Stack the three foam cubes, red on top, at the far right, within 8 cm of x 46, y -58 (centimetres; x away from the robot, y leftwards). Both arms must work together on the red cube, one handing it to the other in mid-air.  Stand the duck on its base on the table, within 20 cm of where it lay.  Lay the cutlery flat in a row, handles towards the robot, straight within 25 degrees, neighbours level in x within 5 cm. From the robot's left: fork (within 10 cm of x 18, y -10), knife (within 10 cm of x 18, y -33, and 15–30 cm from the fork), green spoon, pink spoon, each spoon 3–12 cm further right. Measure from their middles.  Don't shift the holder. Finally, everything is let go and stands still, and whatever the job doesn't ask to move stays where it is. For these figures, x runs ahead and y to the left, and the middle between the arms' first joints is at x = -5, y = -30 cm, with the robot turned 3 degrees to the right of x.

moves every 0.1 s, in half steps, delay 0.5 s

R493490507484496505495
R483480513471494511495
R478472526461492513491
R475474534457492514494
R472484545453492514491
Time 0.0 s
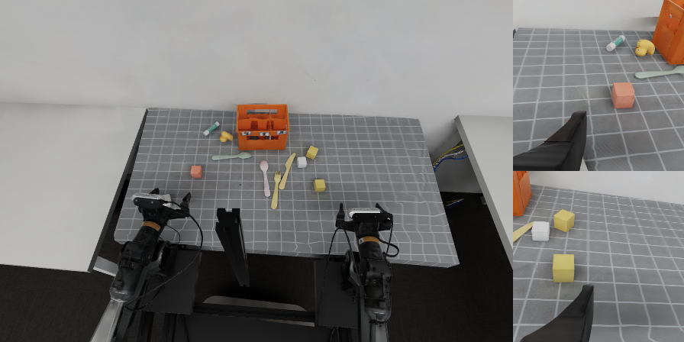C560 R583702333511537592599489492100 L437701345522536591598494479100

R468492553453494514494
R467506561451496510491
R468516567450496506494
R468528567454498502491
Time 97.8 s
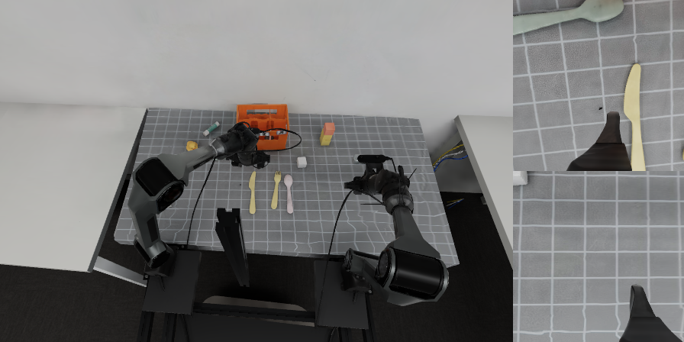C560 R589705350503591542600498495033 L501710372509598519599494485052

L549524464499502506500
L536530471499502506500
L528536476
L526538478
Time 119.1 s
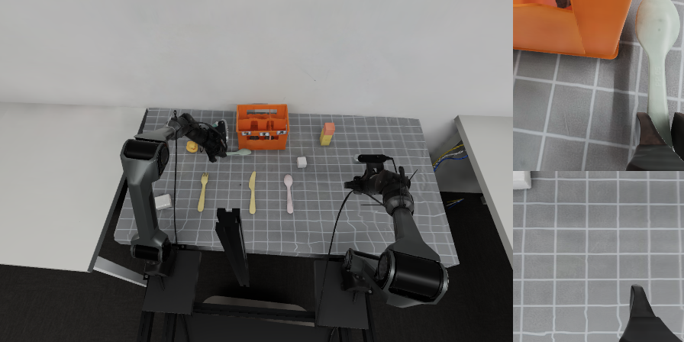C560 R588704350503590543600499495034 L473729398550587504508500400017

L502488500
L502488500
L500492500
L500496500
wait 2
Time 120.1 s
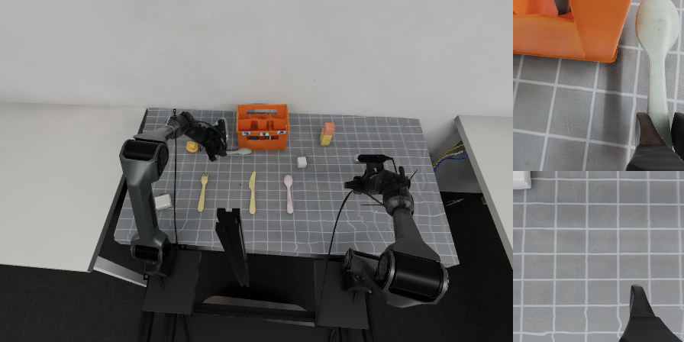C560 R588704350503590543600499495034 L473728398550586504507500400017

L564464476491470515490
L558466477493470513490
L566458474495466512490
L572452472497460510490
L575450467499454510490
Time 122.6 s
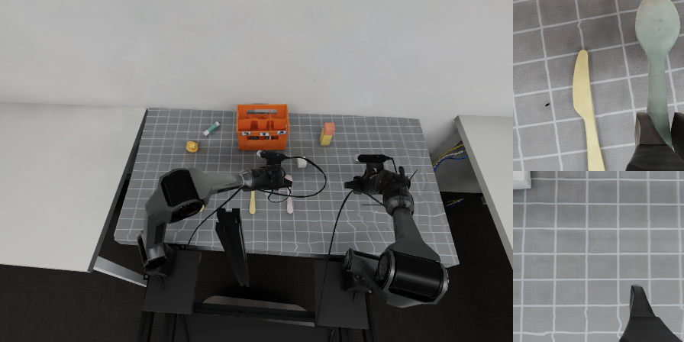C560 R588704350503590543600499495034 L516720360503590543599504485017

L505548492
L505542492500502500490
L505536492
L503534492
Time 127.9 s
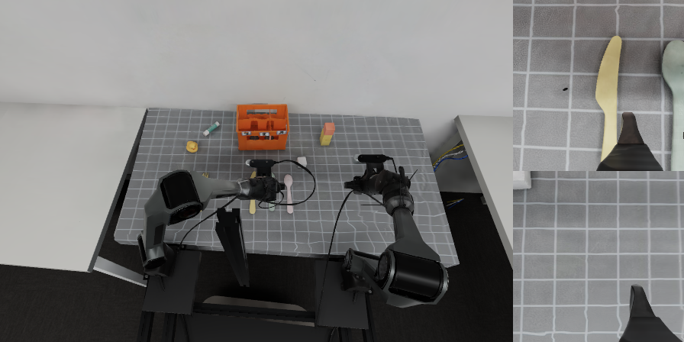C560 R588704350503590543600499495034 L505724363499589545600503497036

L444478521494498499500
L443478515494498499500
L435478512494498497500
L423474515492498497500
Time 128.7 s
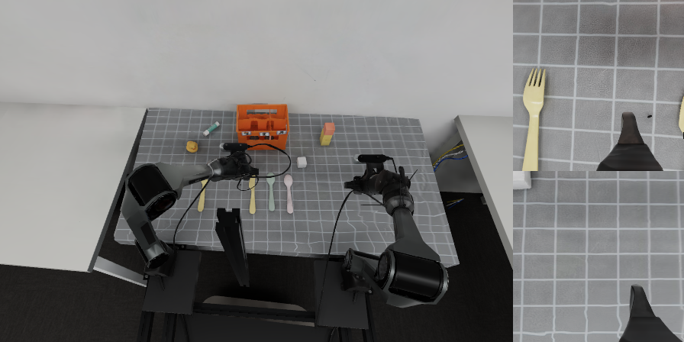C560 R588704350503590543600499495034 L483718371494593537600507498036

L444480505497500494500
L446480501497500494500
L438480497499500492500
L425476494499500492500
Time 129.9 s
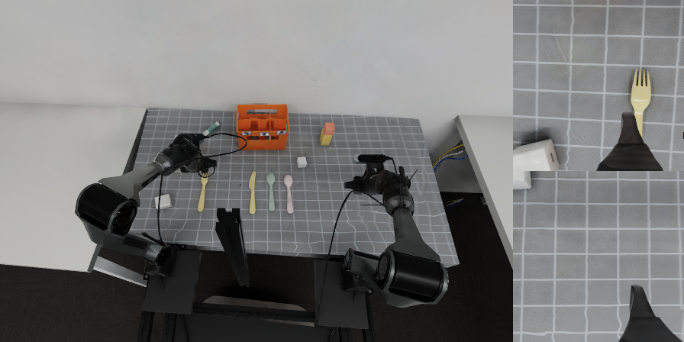C560 R588704350503590543600499495034 L449710370498595531600503497036

L452486482510502495500
L462486483510502497500
L466488483512500497500
L468488483512500497500
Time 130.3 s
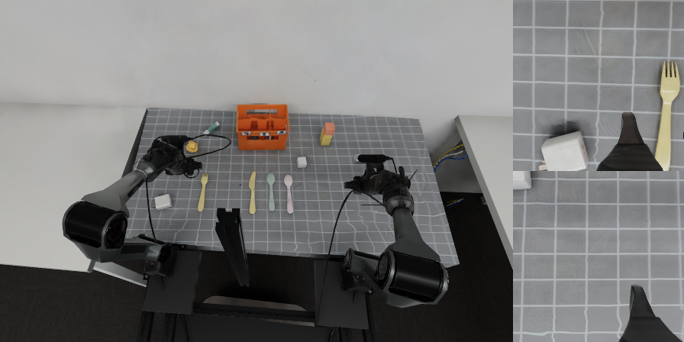C560 R588704350503590543600499495034 L439708367500595532600501497036

L473488486510500497500
L481488492510500497500
L486490495510498497500
L488490495508498497500
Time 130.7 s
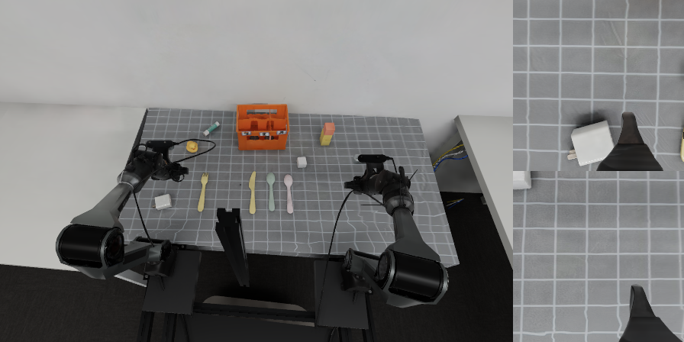C560 R588704350503590543600499495034 L430706363501594535600500496036

L488490497508498497500
L488490497508498497500
L488490495508498497500
L492490499508498497500
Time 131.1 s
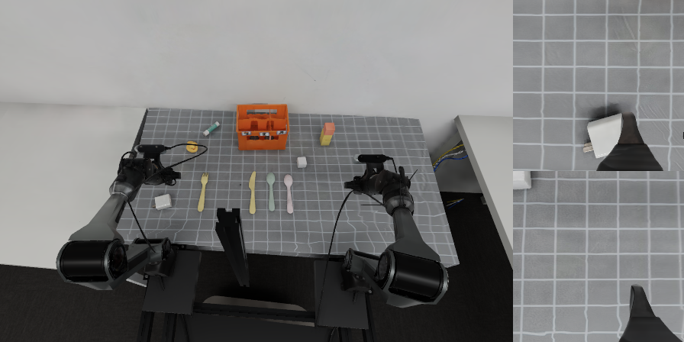C560 R588704350503590543600499495034 L426706360502593538600500495036

L496492502506498497500
L501492506506498497500
L501492506506498497500
L501492506506498497500
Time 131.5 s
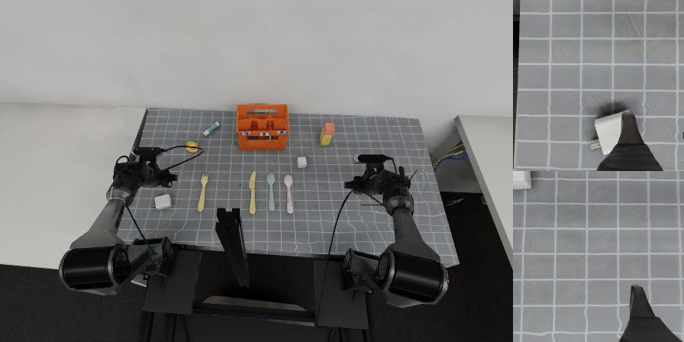C560 R588704350503590543600499495034 L424706358501592539600501495036

L501492506506498497500
L501492506506496496500
L501492506506496496500
L503492506506498497500
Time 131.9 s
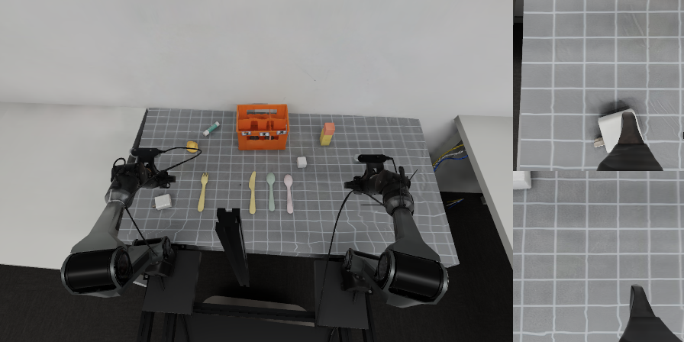C560 R588704350503590543600499495034 L423705358501592540600501494036

L503492506
L501492506504498498500
L501490506504498498500
L501490506506498497500
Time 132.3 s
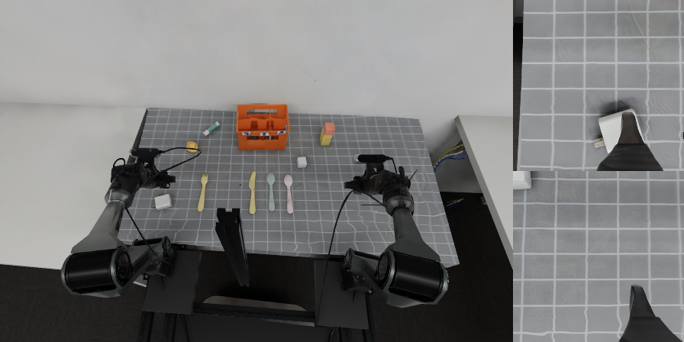C560 R588704350503590543600499495034 L423706358502592540600501495036

L501492506506498497500
L501490506
L503492506504496498500
L503492506504496498500
L501492506504496498500
L501492506
L501492506
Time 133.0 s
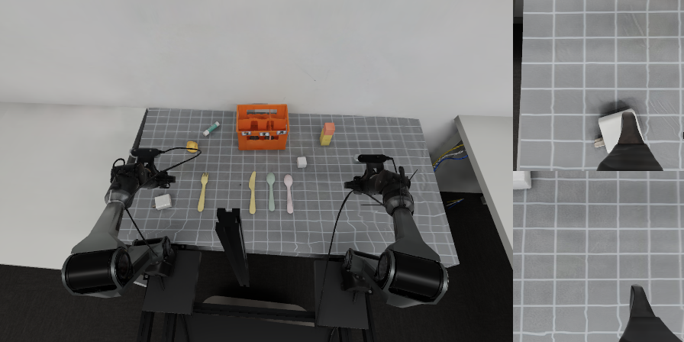C560 R588704350503590543600499495034 L423706358502592540600501494036

L501492506
L501492506
L501492506
L501492506
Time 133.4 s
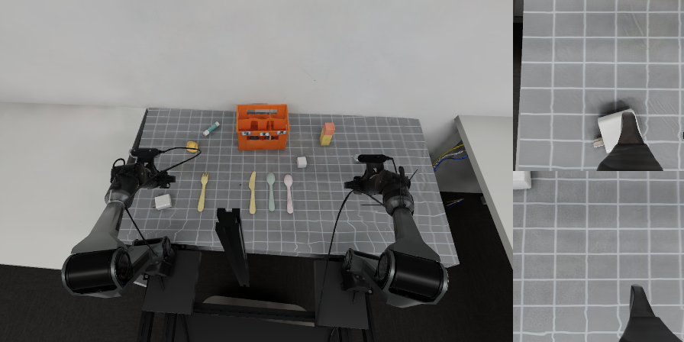C560 R588704350503590543600499495034 L423706358502592540600500495036

done
